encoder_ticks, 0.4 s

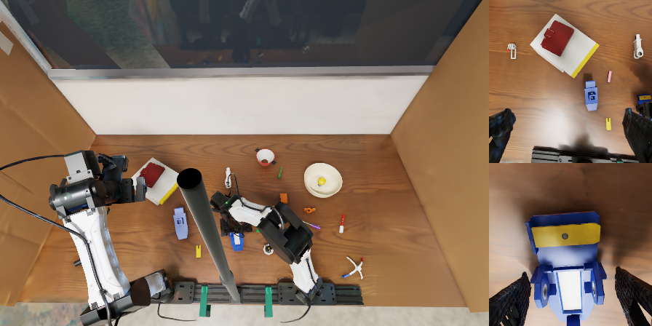R joints 48 113 70 -47 0 40, 233 5 23, 0 0 -100, 15 -99 0, 79. L joints 22 74 103 -89 10 16, 244 322 366, 52 4 -86, 8 -100 1, 97. Camera -91 -44 1017, 55 2 -83, 1 -100 -1
2590,3331,2843,1519,2046,2499,79,2302,2889,3222,1033,2160,2229,97

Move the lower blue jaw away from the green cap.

2600,3345,2830,1544,2046,2503,80,2302,2889,3222,1033,2160,2229,97
